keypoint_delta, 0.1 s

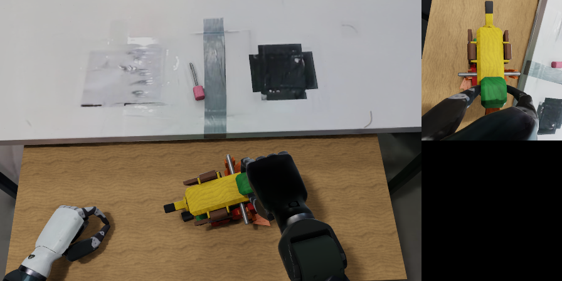R 67 789 276, -24 94 25, -26 -31 92, 37, tips 0 99 171, 1 154 187, -13 98 116, -31 103 119, -51 105 116. L -210 930 241, 89 39 24, -3 -46 89, 0, tips 37 100 170, 37 122 179, 37 94 119, 53 96 115, 70 102 112. Camera 905, 0 91 42, 100 0 0

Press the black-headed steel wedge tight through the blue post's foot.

R475500492486487532505510464t500500500i500500500 Lt500500500i500500500m500500500l500500500
